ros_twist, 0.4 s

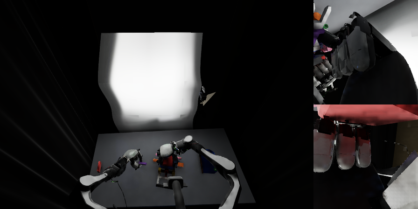R 389 -19 141, -68 12 -73, -20 -98 3, 80, tips 25 130 76, 31 23 84, 25 75 10, 40 75 -2, 55 74 -17. L 429 171 88, -20 -90 -39, 98 -19 -7, 14, tips 35 -93 67, 34 -52 69, 16 -73 11, 31 -72 -3, 44 -72 -18. Camera -56 55 1193, 70 -2 -71, -4 -100 -2

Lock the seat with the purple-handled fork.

right_twist: {linear: {x: 0.009, y: 0.014, z: 0.174}, angular: {x: 0.53, y: 0.02, z: -0.05}}
right_gripper: {position: 0.069}
right_thumb: {thumb_x: 0.000, thumb_y: 0.000, thumb_z: 0.000}
right_index: {index_x: 0.000, index_y: 0.000, index_z: 0.000}
right_middle: {middle_x: 0.000, middle_y: 0.000, middle_z: 0.000}
right_ring: {ring_x: 0.000, ring_y: 0.000, ring_z: 0.000}
right_little: {little_x: 0.000, little_y: 0.000, little_z: 0.000}
left_twist: {linear: {x: -0.049, y: -0.117, z: 0.163}, angular: {x: -0.58, y: 0.11, z: -0.02}}
left_gripper: {position: 0.000}
left_thumb: {thumb_x: 0.000, thumb_y: 0.000, thumb_z: 0.000}
left_index: {index_x: 0.000, index_y: 0.000, index_z: 0.000}
left_middle: {middle_x: 0.000, middle_y: 0.000, middle_z: 0.000}
left_ring: {ring_x: 0.000, ring_y: 0.000, ring_z: 0.000}
left_little: {little_x: 0.000, little_y: 0.000, little_z: 0.000}
